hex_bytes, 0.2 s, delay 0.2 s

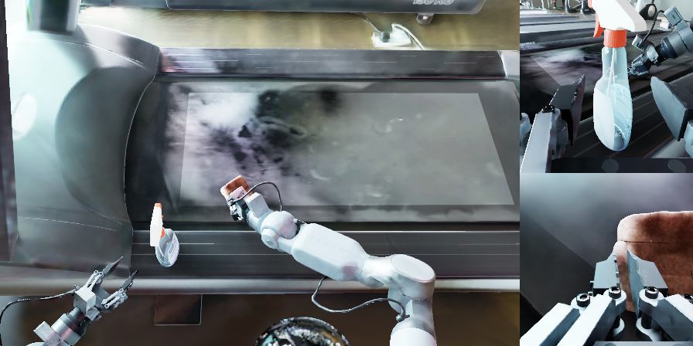R -81 1258 588, -51 62 60, 76 1 65, 9. L -326 1092 314, 59 6 81, 81 0 -59, 54. Camera 1280, 2 88 48, 100 -2 0

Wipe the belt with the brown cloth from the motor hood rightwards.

77292C7517BB80E82AFFF800800800800800800667
